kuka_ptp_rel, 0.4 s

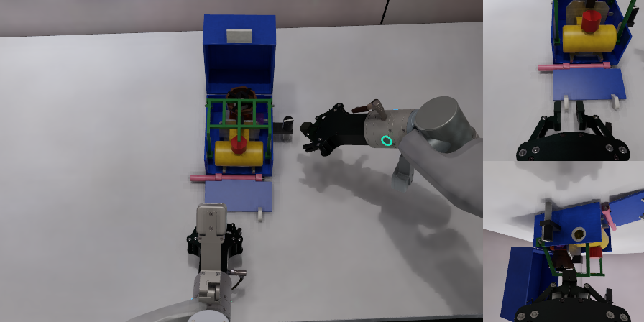R joints 99 35 -127 -60 -92 -7 -40, 619 -177 125, 41 65 -64, -84 54 0, 0. L joints -47 22 85 -100 -78 6 75, 501 -15 44, 88 -8 -46, -9 -100 0, 20. Camera 114 -25 1039, 45 -4 -89, -9 -100 0

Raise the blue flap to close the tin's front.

L: PTP_REL {A1 0.37, A2 -0.67, A3 0.49, A4 3.52, A5 0.76, A6 -1.18, A7 -2.69}
L: GRIP(21.0)
